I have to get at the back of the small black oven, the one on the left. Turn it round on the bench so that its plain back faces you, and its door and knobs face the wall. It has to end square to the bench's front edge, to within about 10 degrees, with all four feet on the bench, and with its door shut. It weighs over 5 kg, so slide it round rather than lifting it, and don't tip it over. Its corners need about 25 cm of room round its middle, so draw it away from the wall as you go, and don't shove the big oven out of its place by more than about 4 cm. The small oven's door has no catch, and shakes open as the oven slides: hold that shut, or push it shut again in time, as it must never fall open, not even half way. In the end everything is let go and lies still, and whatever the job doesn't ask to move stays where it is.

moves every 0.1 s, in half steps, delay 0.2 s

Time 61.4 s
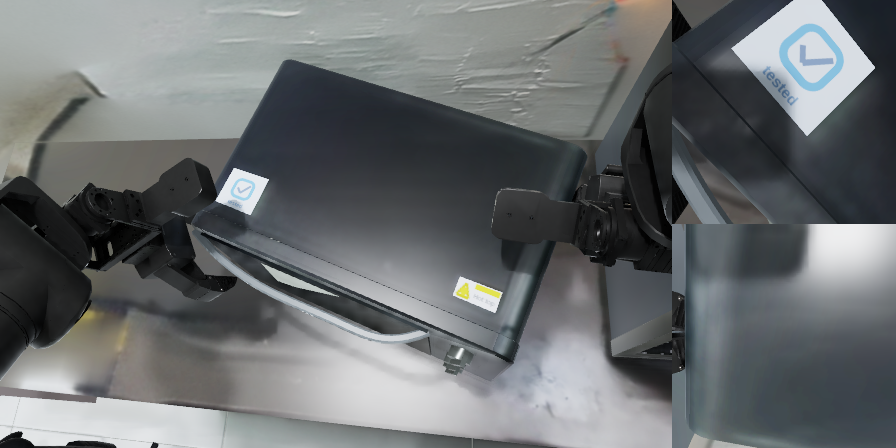C568 R545664313502589545517455588000e607570277 L429672304533593513537500407089e413567224

R435472532510494518500e492502500 L549504461492504490500
R447476522507494515500 L549504463492504490500
R412472546513490524500e486502501 L561506450489504488500e498500482
R443480522505494515500 L554506456492504490500
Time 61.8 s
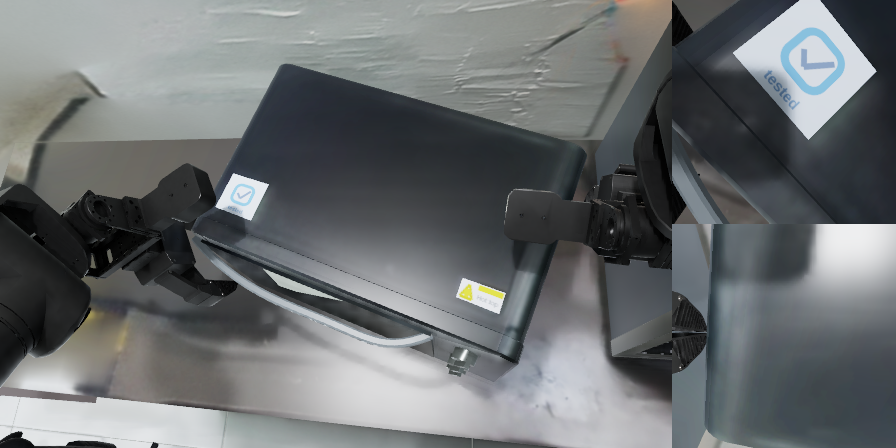C568 R545663315501589546515454587000e608569277 L429672303532593514540500408086e412567222

R412476539511490522500e484504501 L573506448489506486500e498500480
R424478527508492519500e486506501 L556504455491504488500
R413482531507490521500e482506500 L553502462493504487500
R434480516505492515500 L552502464494504489500
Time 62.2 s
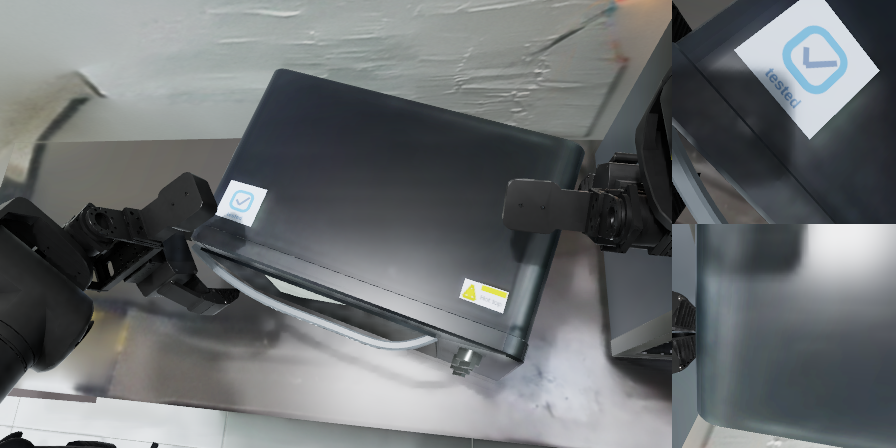C568 R548664317502589546514454588000e609569277 L430672299532594515543499410088e412566218

R387476535510486527500e474508502 L552502466494504489500
R410478519507488521500e484508501 L552500468494504489500
R406476518507488521500e480504502 L552500466494504489500
R401478517507488521500e476506501 L550498467494504489500
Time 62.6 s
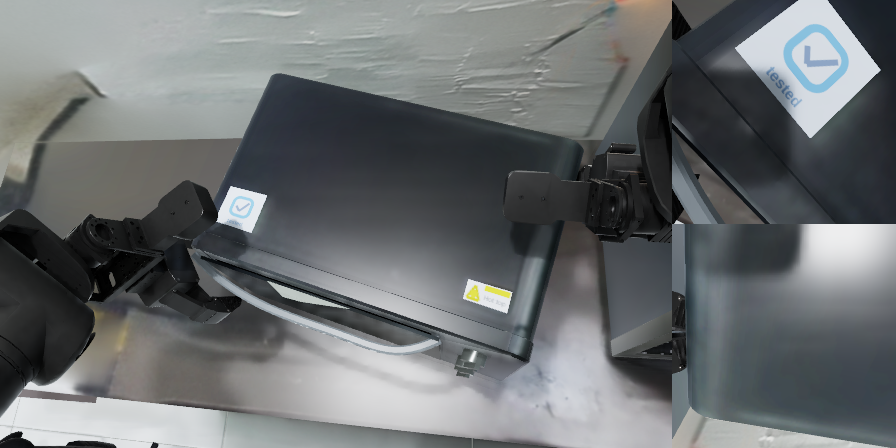C568 R546663320498588547512454588000e610568277 L430672297532594516546500411088e412566215

R422484511504490518500 L551498469494504489500
R360480526508482529500e464512504 L551500471494502489500
R419486505504490518500 L551502473496502489500
R370484514506482527500e470516502 L555504472495504487500
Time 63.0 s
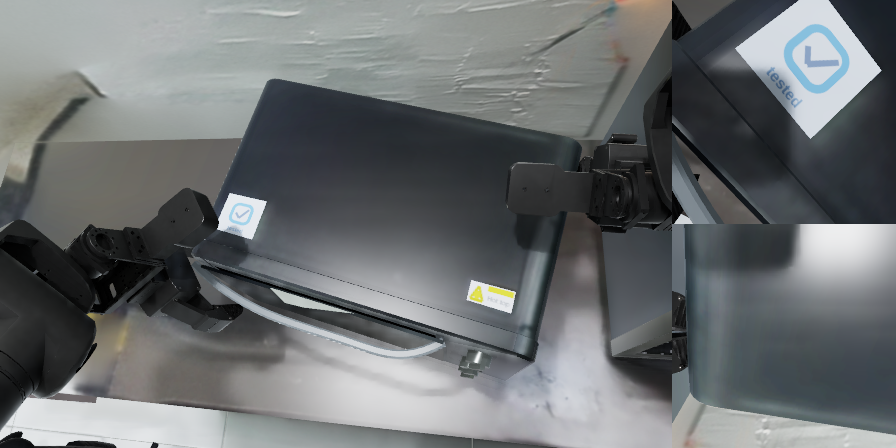C568 R548663322499588547511453588000e611568277 L431672294531594517549499413088e412566213

R392486503503484522500e476516501 L555504470493504487500
R385486500503486524500e476514501 L554502468494504489500
R334486507506478536500e460524503 L552502468494506489500
R408492489498488521500 L552500468493506487500
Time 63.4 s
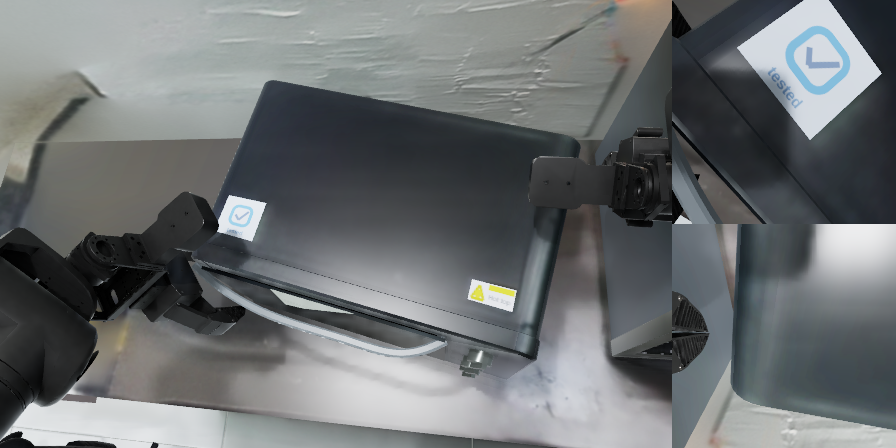C568 R547662325497587549509452587000e612567277 L431673293531593518552500414088e412566212

R345490492501480533500e465526501 L551498473493506487500
R379490481497484525500e475522499 L551496473494506489500
R404492480496486519500 L553500472496504489500
R336494478499478533500e458526503 L552500476496506489500
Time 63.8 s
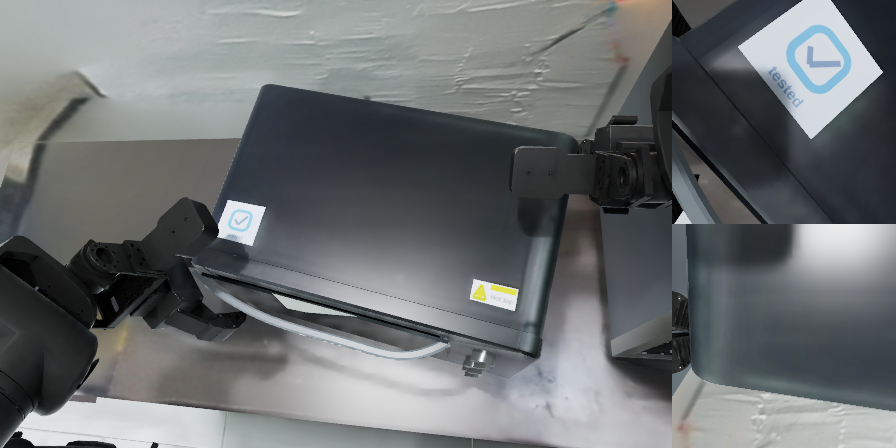C568 R554661327501587549509451587000e611568277 L431673291531594518553499415088e412565210

R402494474496486519500e482522500 L554502476496506489500
R339498467497478531500e462532502 L555502478496506489500
R403498468494486520500 L554500474493504487500
R340502459493480532500e464532502 L554498474493506487500
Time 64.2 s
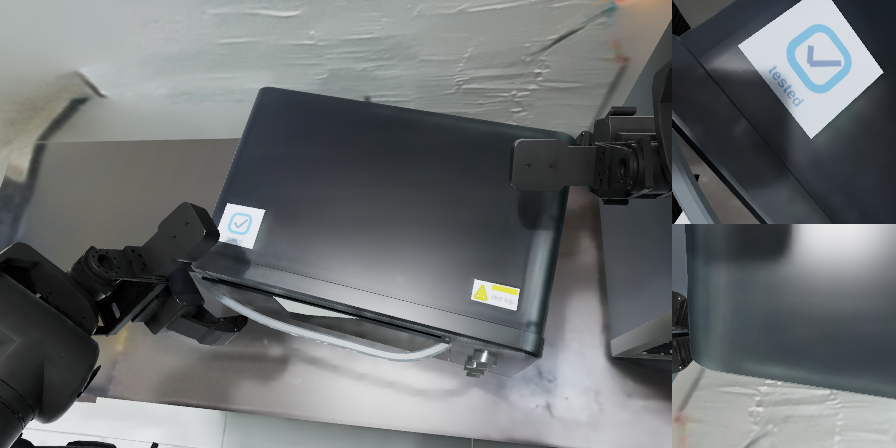C568 R550660330497586550508450586000e612568277 L431673291530593519555500416088e412565209

R500500500500500500500 L500500500500500500500
R500500500500500500500 L500500500
R523500501 L505500497
R524500505 L507498496
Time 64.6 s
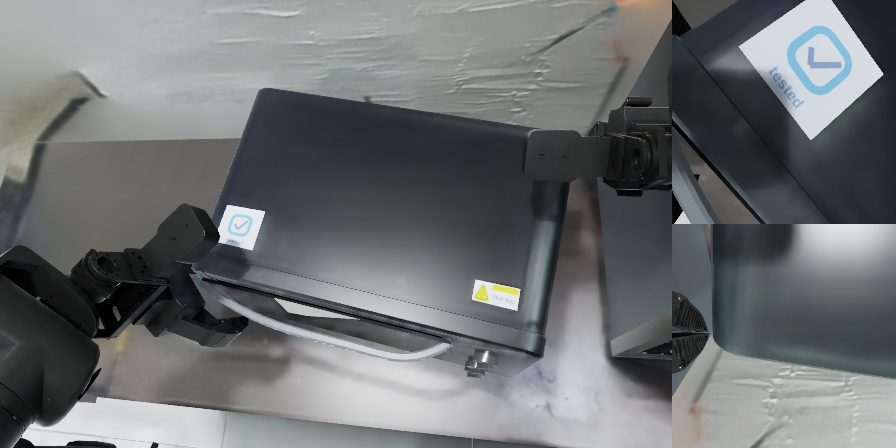C568 R550660331498586551507449586000e613567277 L431673290530593519555500417087e412565208

L507498496
L507498496
L507500496
L510500498
R498504480 L496496501
R496510462496498501500 L484492503500504498500
R492516453494496501500 L493486504500508500500
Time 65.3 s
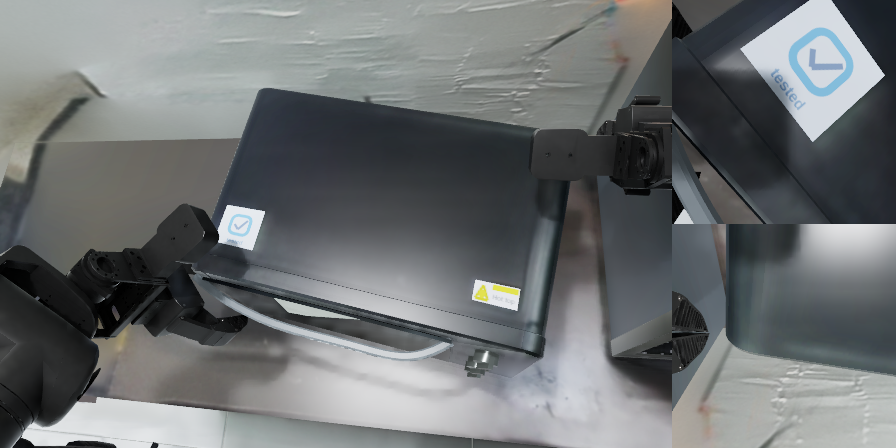C568 R553660329500586551508449586000e614567276 L431672290531593518554499416085e412565208

R495512458496498499500 L503482505502512502500
R490514455494498501500 L508490507502508500500
R487512458496496501500e496500501 L507500505502502498514
R483514459496496501500e488496503 L507504505
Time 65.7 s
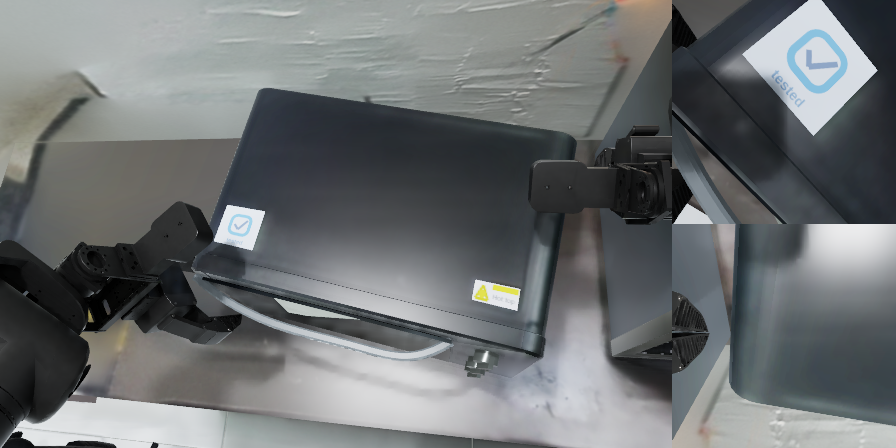C568 R552662322499587549506451587000e614569276 L430670290531593517550499413083e412565208

R478512466496496499500 L507504503502500500496
R468510476 L501500504500500500492
R461508488 L500500500500500500491
R459496499501500504500 L516500497500502498495
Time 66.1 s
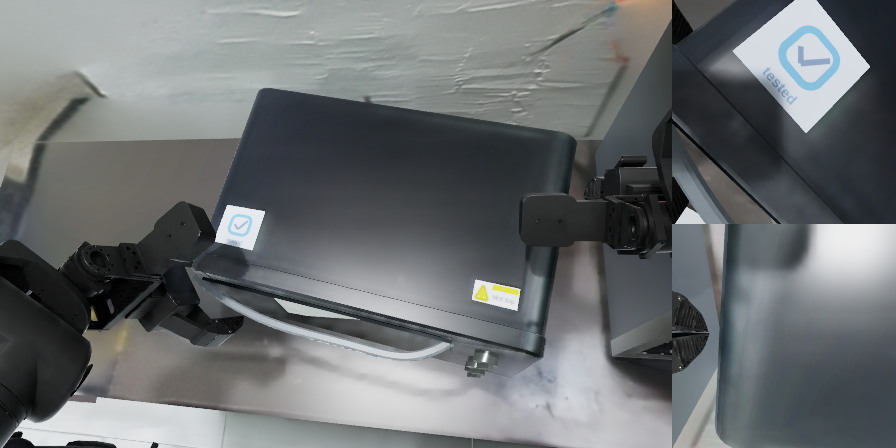C568 R547665314498589546504454589000e612570276 L431671291532593518550499413088e412565209

R460488506504498507500 L533502491497504495500
R461484508504496509500e486488503 L542502487494506493500
R449478509506496511500e486486503 L552500483494510489500
R435470512509494514500 L563500480493512487500
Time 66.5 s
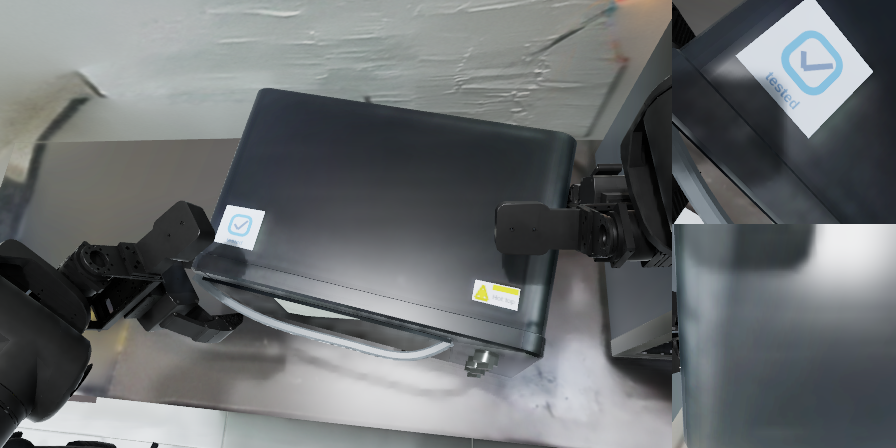C568 R543665314498589546504454589000e607571277 L431671291531593518550500413086e412565209

R423462513510492518500 L573500478493514485507
R423462513510492520500 L570500475493510485500
R423460514510490520500 L570496473495508485500
R421464515508490519500 L570496473495508485500
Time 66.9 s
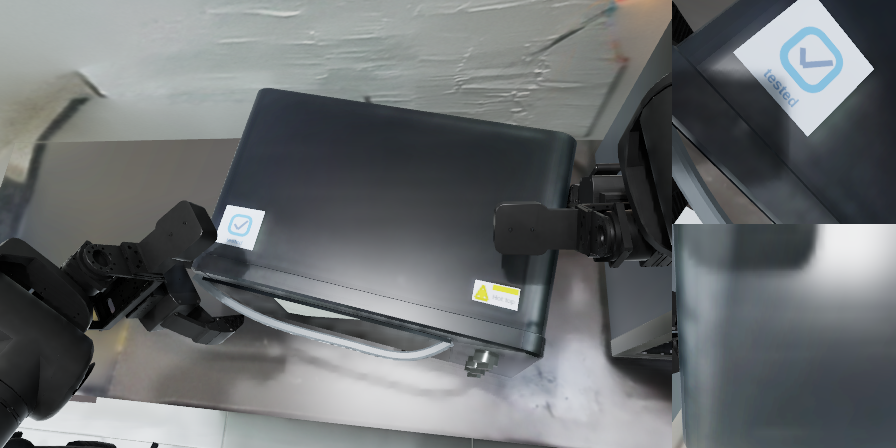C568 R543664315498588547503453588000e607569277 L431672290531594517551499414090e412565208

R421470513506490519500 L570494475495508485490
R421472515506490519500 L570494475495508485493
R419472513506488519500 L570494475497506484494
R419472513507488521500 L572492474497506484494
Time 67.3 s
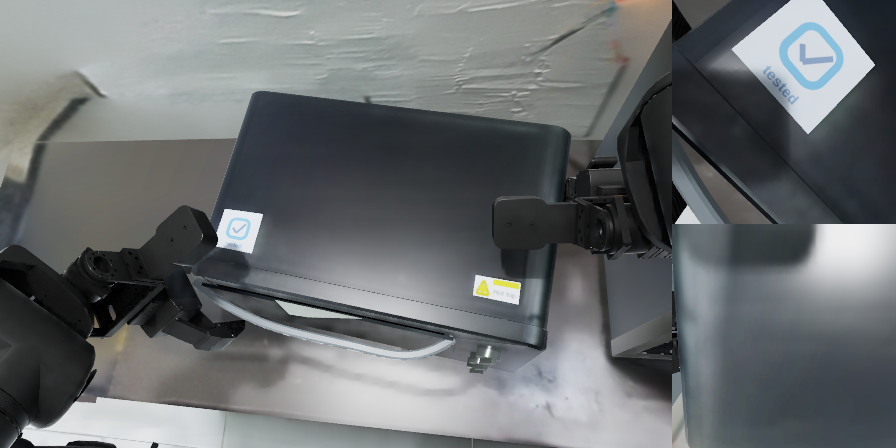C568 R542665317496588547502453588000e607569277 L431672289531594517553499415090e412565207

R398470520507486525500e486506501 L568490475495506487490
R379468526509482531500e484508499 L567488477495506487490
R383466519508484529500e484504501 L577488477497508484504
R383464517508484529500e482504502 L568490475497506484500
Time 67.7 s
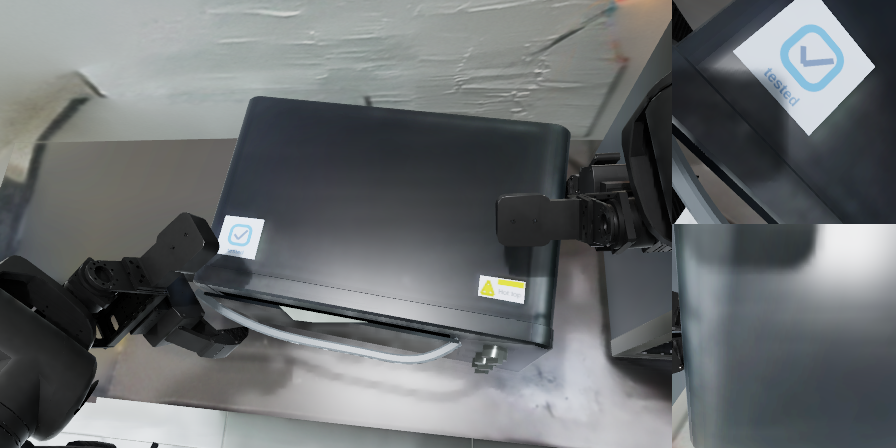C568 R543664317496589546500454589000e608568277 L432671287530594518555498417087e412565205

R377464516508484529500e480506500 L565492480497506486500
R374464513508484529500e476506501 L562492483497506486500
R316456527511478543500e464512502 L561492487499508486500
R400474503503488522500 L561490487499506488500
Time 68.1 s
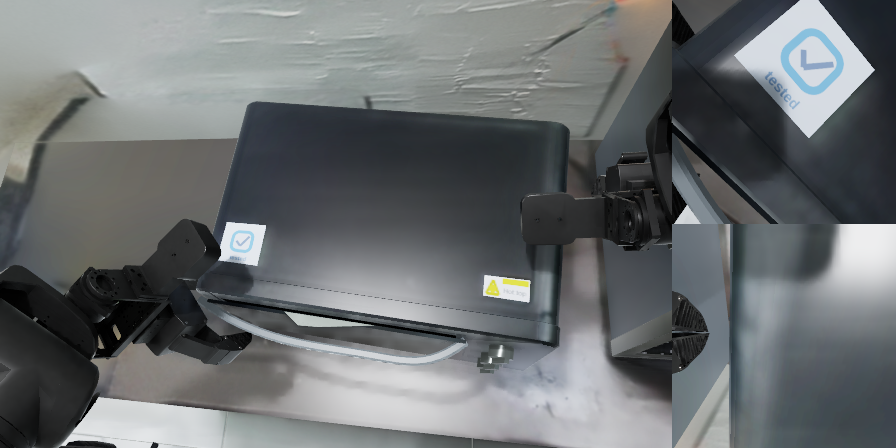C568 R543664320494588548498452588000e611568277 L433671284531593518557497418088e412564203

R331462514508480539500e467516501 L559490489499508488500
R500500500500500500500 L500500500500500500500
R500500500500500500500 L500500500500500500500
R525502495499502494500 L506500509
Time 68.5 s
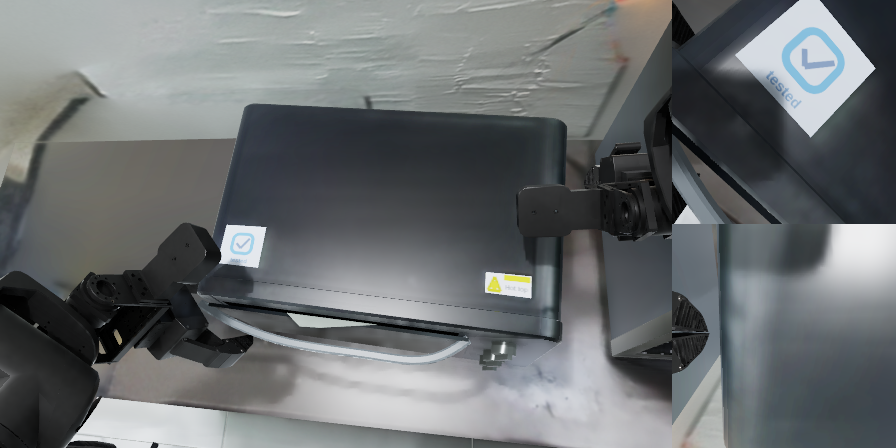C568 R547664320498588547498453588000e610568277 L434671283531593519558497418087e412564202

R525504501 L504500509
L506498507
L505496505
L505496505
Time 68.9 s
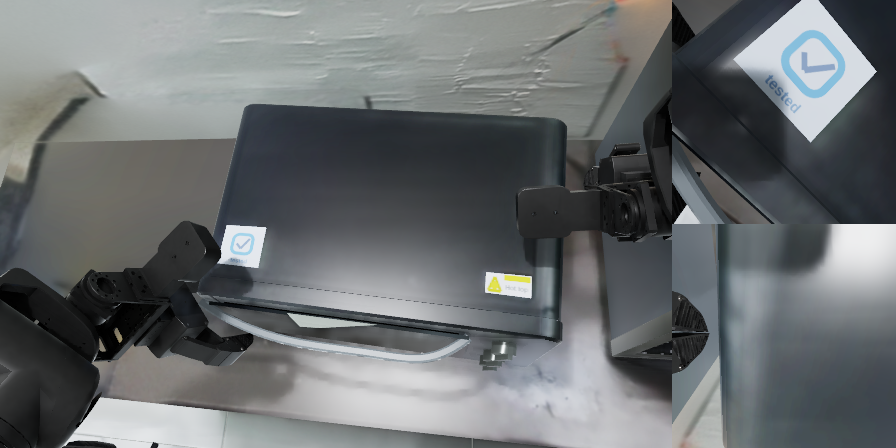C568 R550665319500588547498453588000e611567277 L434672284531593518558497418086e412564203

L505496505
R494502510500498508500 L497494505
R488504519499496516500 L487492507502500500500
R484504520501496514500 L495490505505498503500
R476504513500496508500 L505490503507494505500
R466504503499496506500 L522494499504498499500
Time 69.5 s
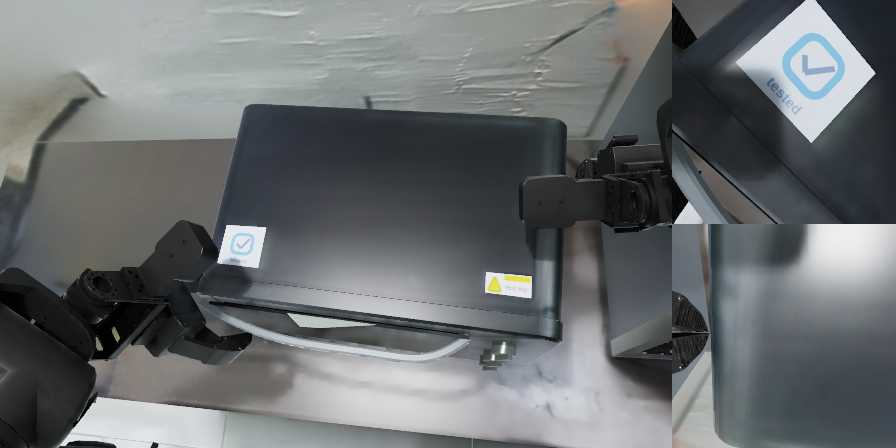C568 R546664323490587547499452588000e613567277 L433671284530593520558498419084e412564202

R461498498501496506500 L534498497501504496500
R457488501502496508500e492516500 L544500495498506492500
R447482499503494512500e494518499 L556498492496508489500
R432472498505492515500 L565496488495512487500
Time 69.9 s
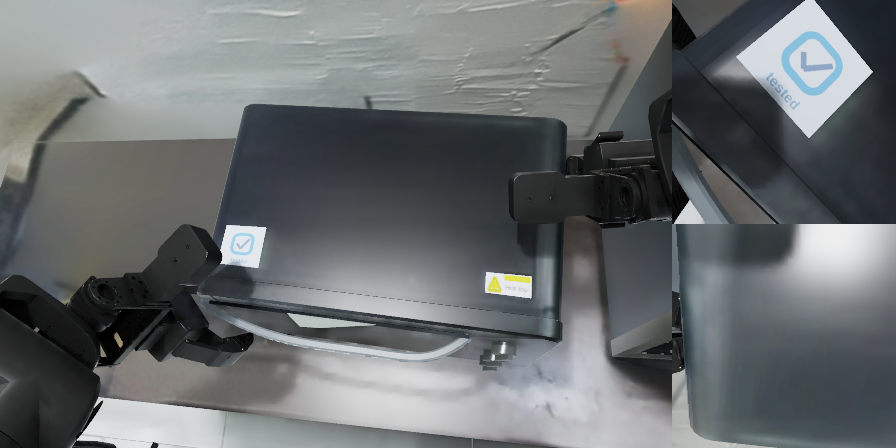C568 R543665323489588547498453588000e612568277 L434671284529593521560500420086e412564201

R419462495506488517500 L577496486495514485500
R421460494506488517500 L575494486497512484500
R423460496506488517500 L572494484497510484500
R422464498506488519500e494506499 L574492482497508484500
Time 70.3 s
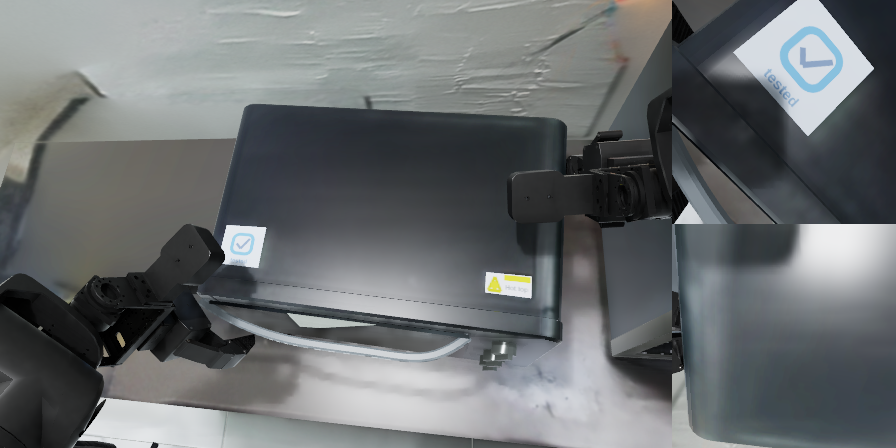C568 R543665323489588546498453588000e613569276 L434671283529594520559499420089e412564201

R418466501506486519500e494508499 L574490482497508484500
R419470503504488520500 L572488482497508484500
R418466501504488520500 L574488482497508484500
R420462499504488520500 L574490484499508484500
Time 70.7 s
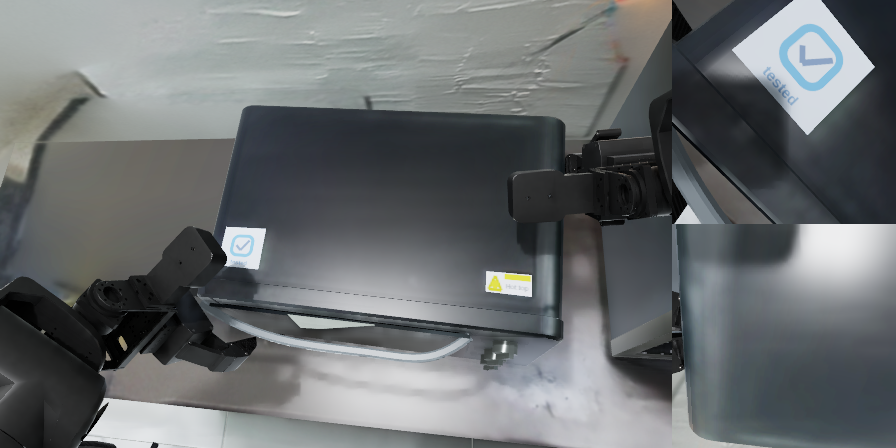C568 R543665324488588546497453588000e613570276 L434671282528594520561499421089e412564200

R402456501505484523500e488500503 L573490486499508484500
R416462502506486519500 L571488487499508484500
R396452504507484525500e490502502 L570488485499508484500
R415460504506486519500 L570486485499508484500
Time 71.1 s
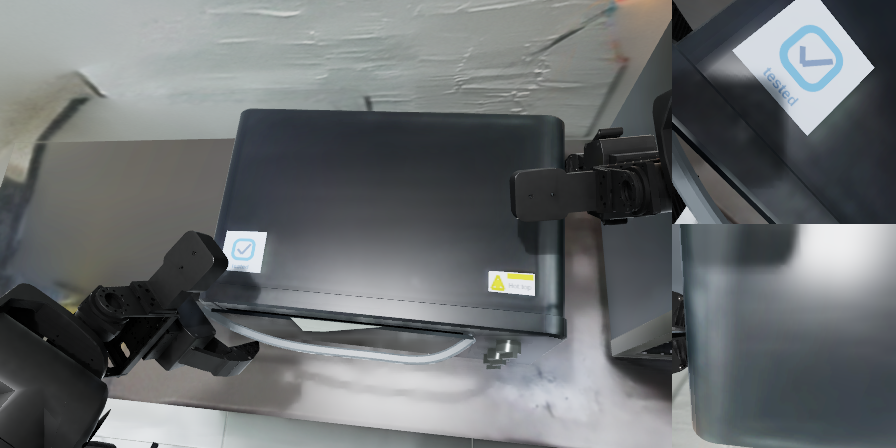C568 R543664324487588545496454589000e614569276 L435671281528594521563499422090e412564199

R377450510510480528500e486506501 L569486487499508486500
R379452510508480527500e486508501 L568488492499508486500
R383456507507482525500e480506502 L568490494499508486500
R409466503507486521500 L566488492499506486500
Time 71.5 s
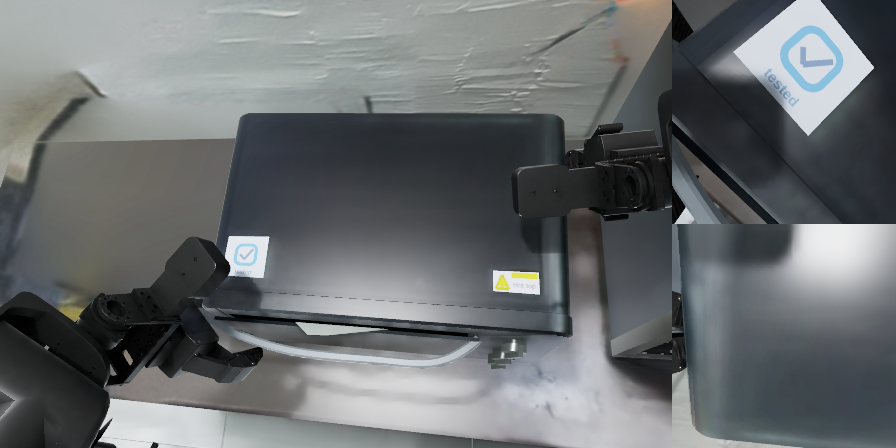C568 R543664325486588545495454589000e615569276 L436671279529593521564498423089e413564197

R346454507509478533500e472512504 L564484492499508486500
R380460493504482526500e480512502 L563482490499508486500
R500500500500500500500 L500500500500500500500
R500500500500500500500 L500500500
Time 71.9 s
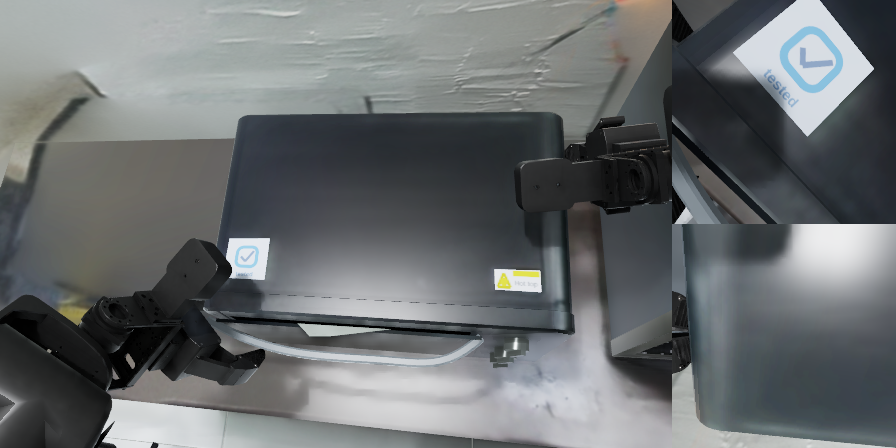C568 R551665326492589546496454589000e616569276 L437671278529594521565497424089e413564197

R528506496499504494500 L506498501
R527506500499504496500 L506496499
R500498498 L506496499
L508498498
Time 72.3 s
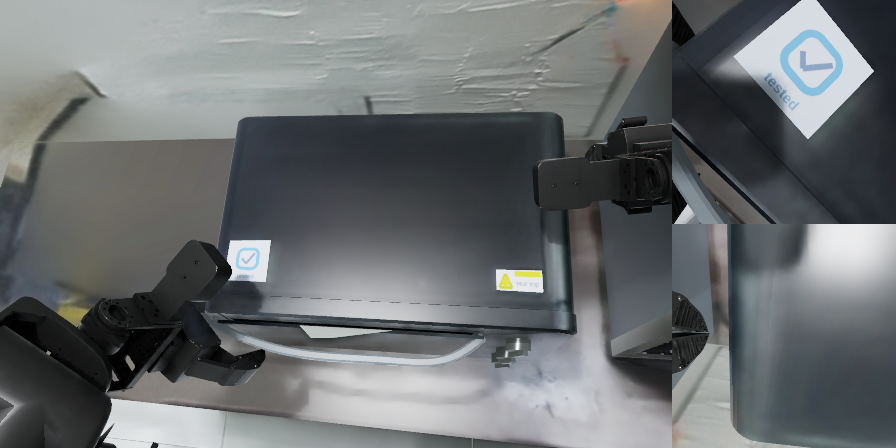C568 R550665327492588546495454588000e617569276 L437671278529593521565497424087e413564196

L508498498
L508498498
L508498498
L508498498
L508498498
R488502501500498502500 L508498498
R477502499499498506500 L508498498
R471504498500498508500 L508498498
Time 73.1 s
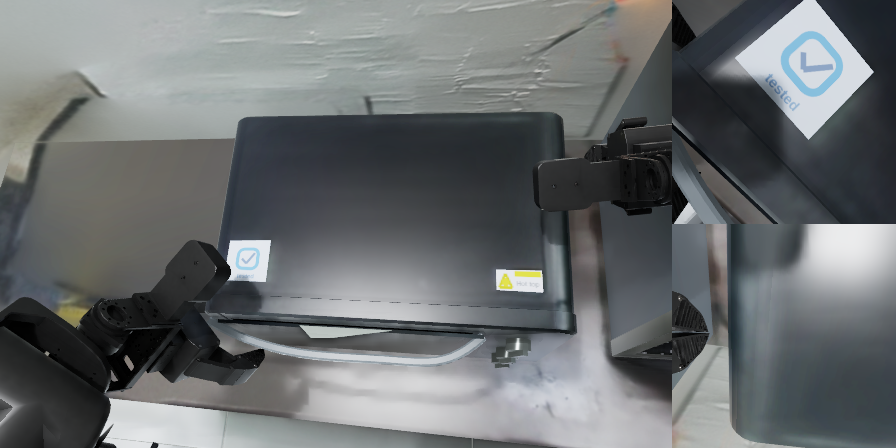C568 R550664326491588546495454589000e618569276 L437671278528593521565498424086e413564196

R471508496500496508500 L508498498
R468506495500496508500 L508498498
R467506489499496506500 L508498498
R466504485499494504500 L508498498
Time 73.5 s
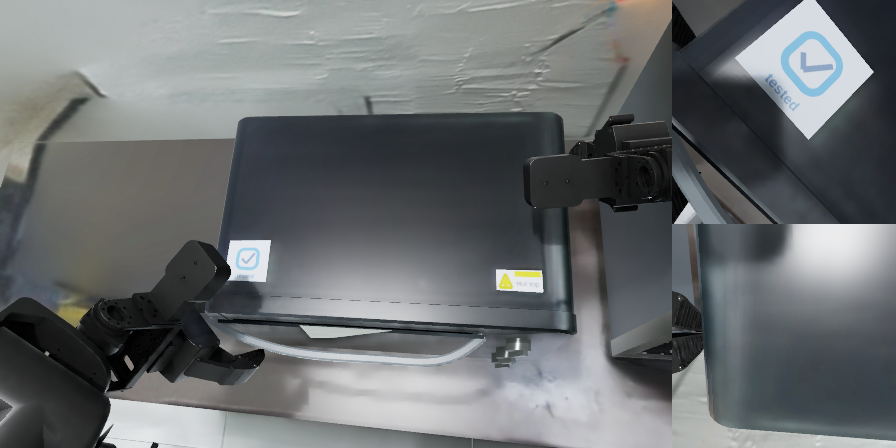C568 R544663328485587547497452588000e617569276 L437671278528593521565498424086e413564196

R466502485499494504500 L508498498
R460498484497492507500e494516499 L508498498
R453496481498492509500e494518499 L508498498
R449496480498492511500 L508498498
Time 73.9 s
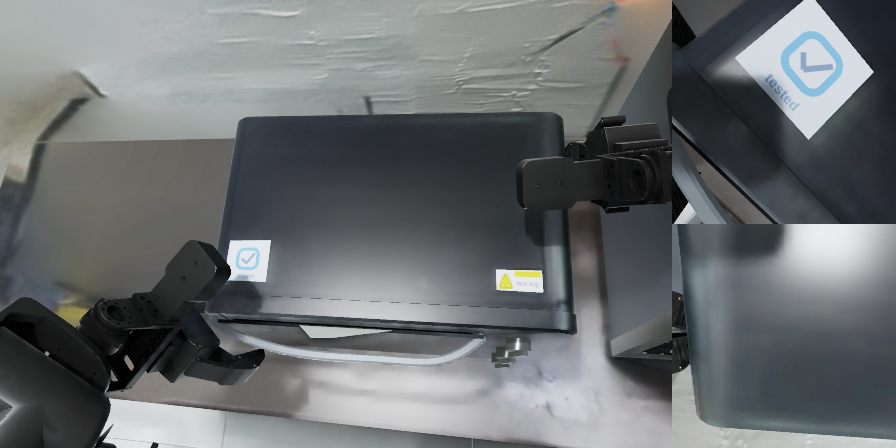C568 R543663327485587547495452588000e616570276 L437671278528593521565498424086e413564196

R451496482500492510500 L508498498
R447494481500492510500 L508498498
R442494480499490513500 L508498498
R438492479499490513500 L508498498
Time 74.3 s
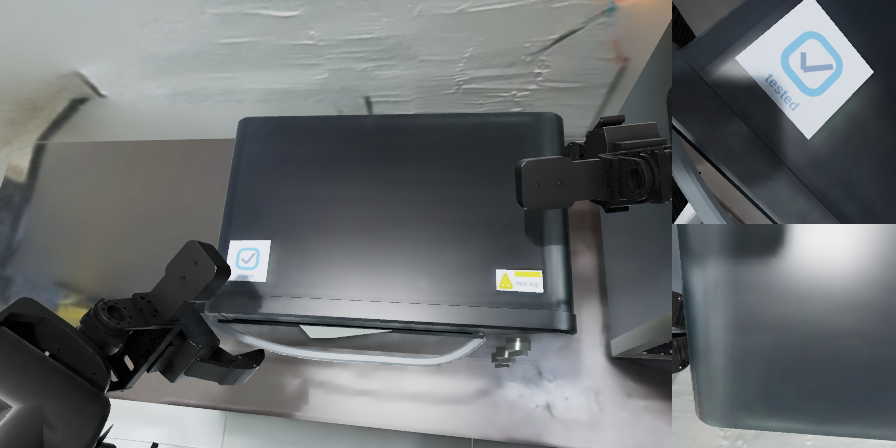C568 R543663327485587547496452587000e617571275 L437671278528593521565498424086e413564196

R500500500500500500500 L508498498
L508498498
R493498497 L508498498
R493498497 L508498498
R485496495501496504500 L508498498
R476494495 L508498498
R474494493501496504500 L508498498
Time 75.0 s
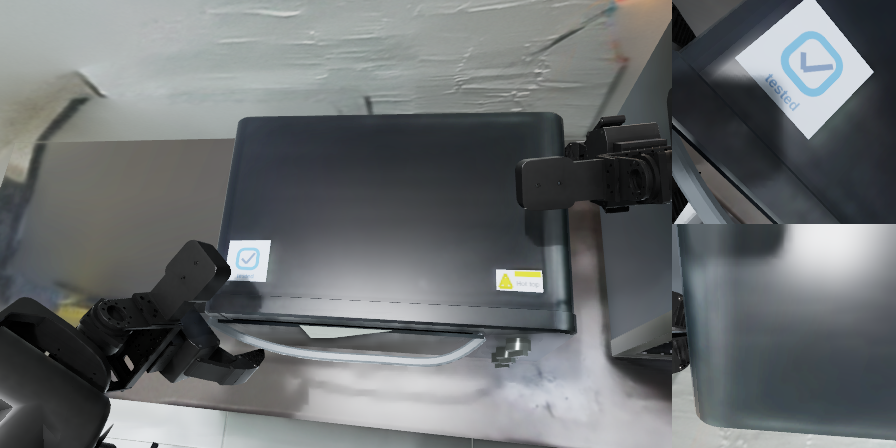C568 R543663327485587547496452587000e617571275 L437671278528593521565498424086e413564196

R474494493501496504500 L508498498
R470492494501494506500 L508498498
R466490493499494506500 L508498498
R461490492500494508500 L508498498
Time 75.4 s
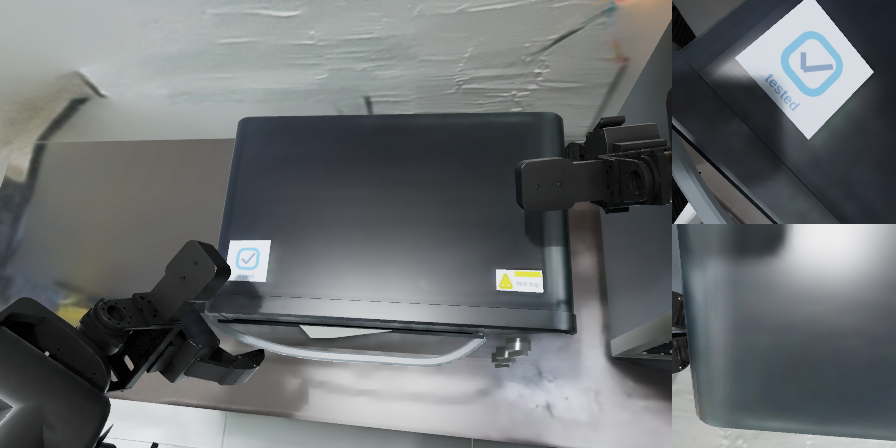C568 R543663327485587547496451587000e616572275 L437671278528593521565498424086e413564196

R457488491502494508500e494512499 L508498498
R455488491502492508500 L508498498
R455488491500492510500 L508498498
R457488491500492510500 L508498498
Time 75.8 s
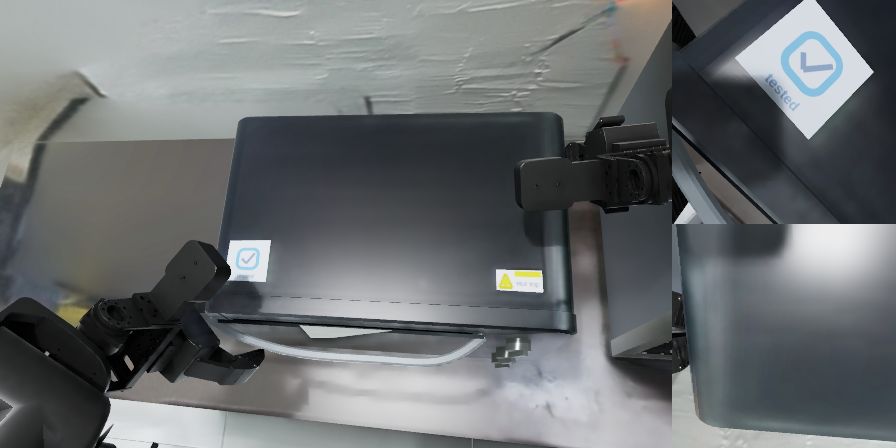C568 R543663327486587547495452587000e616572275 L437671278528593521565498424086e413564196

R457488491502494510500 L508498498
R457488491502494508500 L508498498
R457488491502492508500 L508498498
R457488491502492508500 L508498498
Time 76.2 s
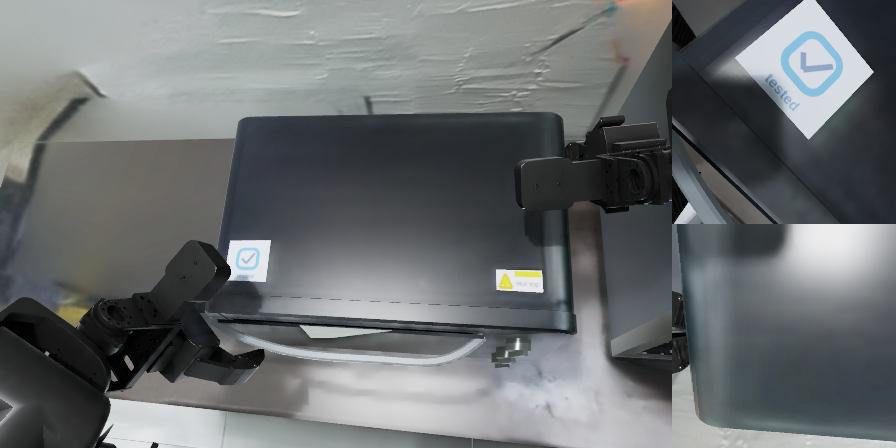C568 R543663327485587547496452587000e617573275 L437671278528593521565498424086e413564196

R457488491500492510500 L508498498
R457488491500492510500 L508498498
R457488491502492508500 L508498498
R457488491502492508500 L508498498
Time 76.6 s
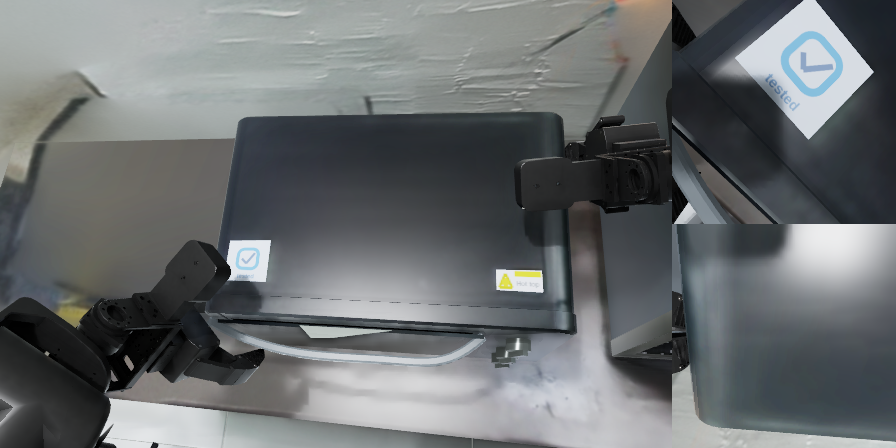C568 R543663327485587547496452588000e617573275 L437671278528593521565498424086e413564196

R457488491502492508500 L508498498
R457488491502492508500 L508498498
R451486490502492510500 L508498498
R446486489502492510500 L508498498
R442484488503490512500 L508498498
R438482489503490512500 L508498498
R434482488501490514500 L508498498
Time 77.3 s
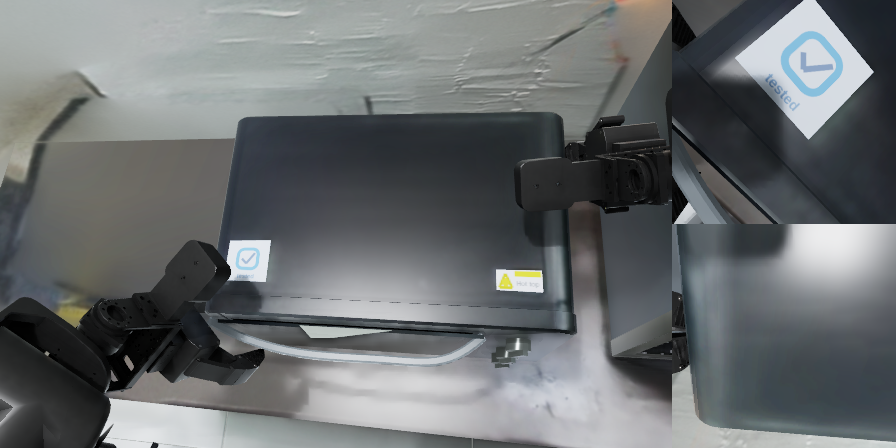C568 R543663327486587547495452587000e617573275 L437671278528593521565498424086e413564196

R430480487501488514500 L508498498
R430480487503488514500 L508498498
R432480486503488514500 L508498498
R432480486503488514500 L508498498
R432480486503488514500 L508498498
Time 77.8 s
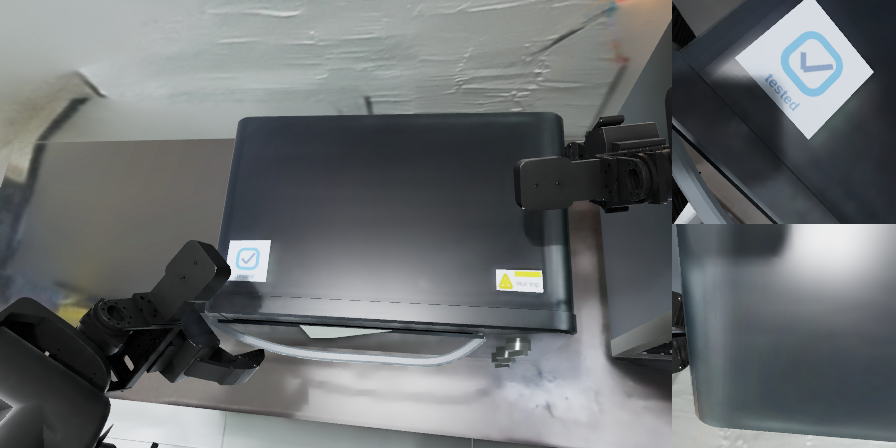C568 R543663327485587546495453588003e616572275 L437671278528593521565498424085e413564195

R432480486503488514500 L508498498
R432480486503488514500 L508498498
R432480486503488514500 L508498498
R432480486503488514500 L508498498
R432480486503488514500 L508498498
R432480486503488514500 L508498498
R432480486503488514500 L508498498
R432480486503488514500 L508498498
R432480486503488514500 L508498498
R500500500500500500500 L508498498
L508498498
R491498498 L508498498
R491498498 L508498498
R501496512500498502540 L506492499502500500500
R510498528500500502540 L502488502504500501500
R512492547498506498540 L505494503
R509484553495510497540 L507502503
R501484543494502491540 L507502503
R491492522493492487535 L507500503
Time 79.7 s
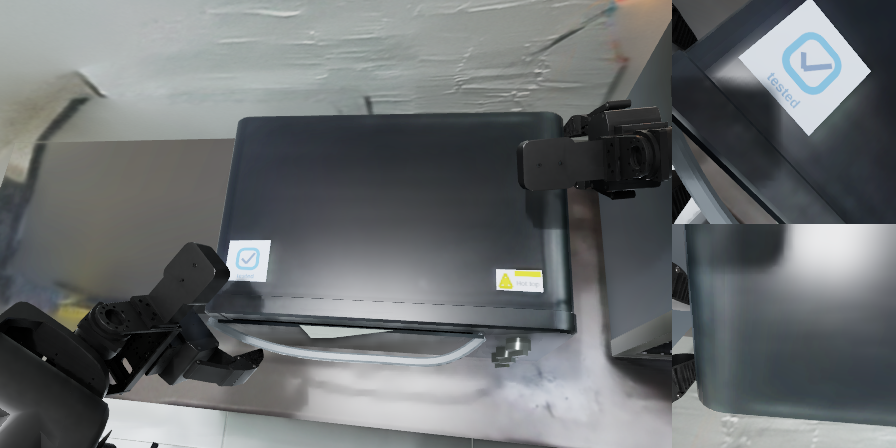C568 R545662334487589544498455589047e614569276 L437670278528593523565499424084e413563195

R486496513497480484521 L506498501
R487500507501470484510 L506498501
R488502503502468483500e482484502 L506498501
R488502501502468483500e486492501 L504498501
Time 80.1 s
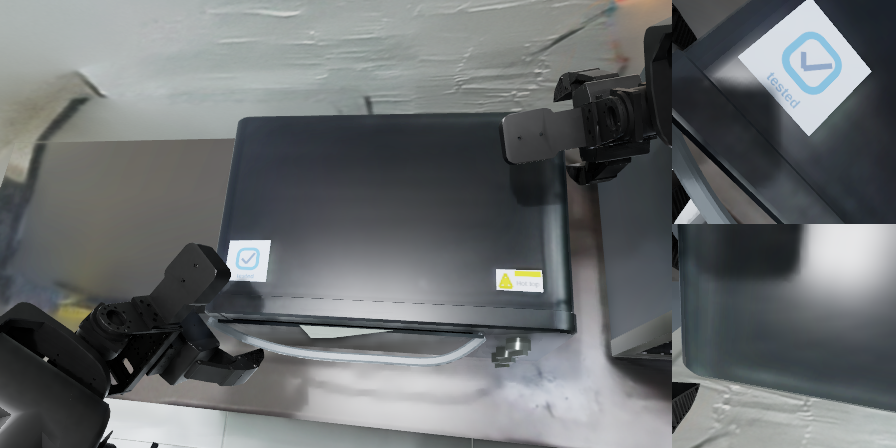C568 R542661337491591540479459589082e607563278 L437670278527593523565500424084e413563195

R480506494502466483500 L504498501
R480506494503466485500 L506498501
R471498500503480493500 L520496500499502496500
R462490506504492499500 L532496497499504494500
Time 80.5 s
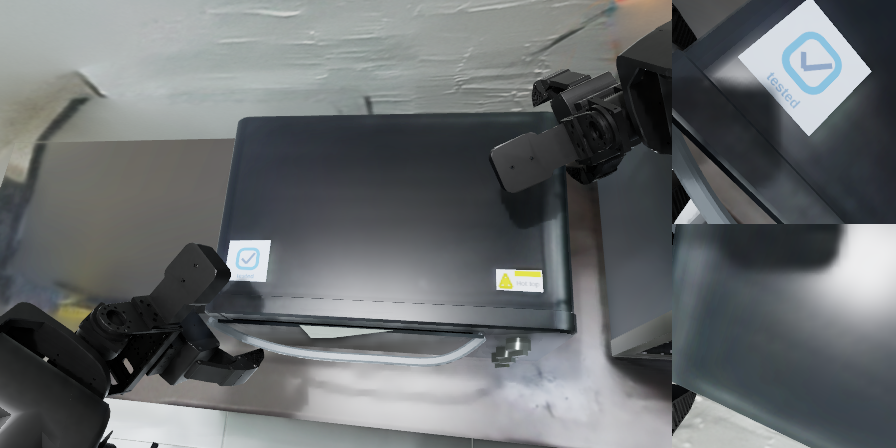C568 R537661336491591539455461581082e604561278 L437670278527593523565499424084e413563195

R456486505505494503500e494524499 L544496497498506490500
R447480503506490509500e502528500 L556496494497510488500
R437474501507490513500 L566494492497510486500
R427470501507488513500 L576490492497512484500
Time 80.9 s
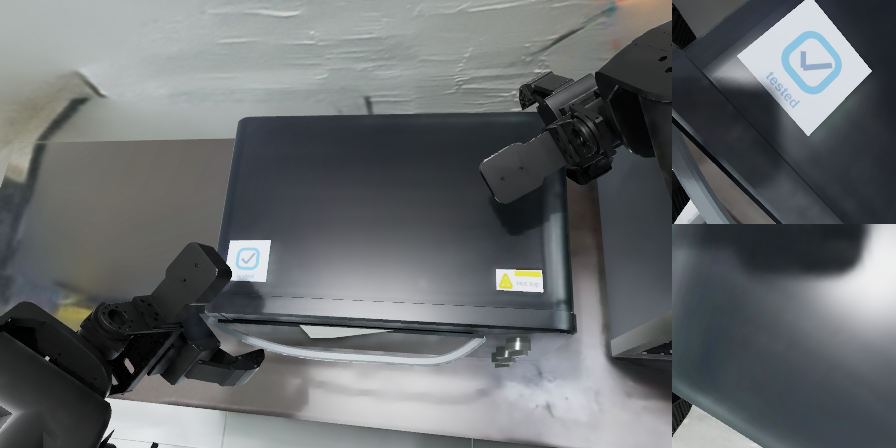C568 R537662337493591540454462580087e602562278 L437671278527594522565499424087e413563195

R427470503507486513500 L574490490499510484500
R425468504507484513495e496514499 L573488488499508484500
R424464500507482513504e500514498 L573484486499508484500
R425464496505484515500 L571482487499508484500
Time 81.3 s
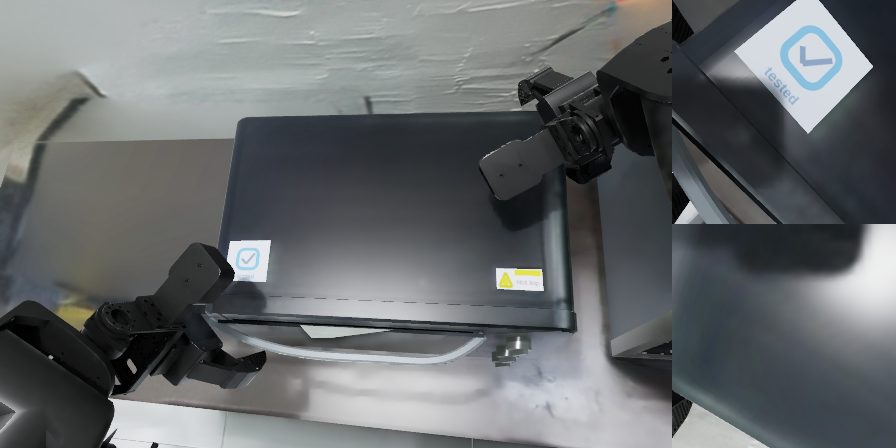C568 R536662338493591541453461579089e603564278 L438671277527594522566499425089e413563195

R425468496505484513500 L569478487501506484500
R427472493504484511500 L583476488500506482500
R417476485503480512514e490514500 L574482490501506485500
R428478489503482512500e494518499 L600476489500508480500
